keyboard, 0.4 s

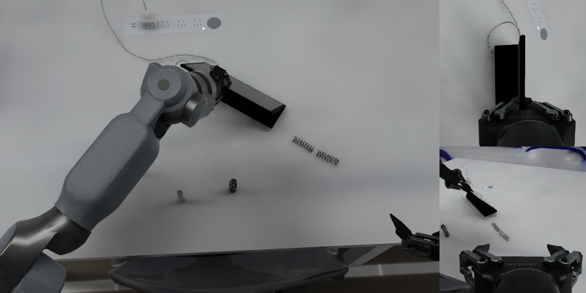R 350 804 236, -27 56 78, 94 -1 33, 102. L 19 909 544, 34 77 54, 41 -64 65, 7. Camera 1002, 0 92 40, 100 0 0

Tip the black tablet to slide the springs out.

L> a2 s3 x7
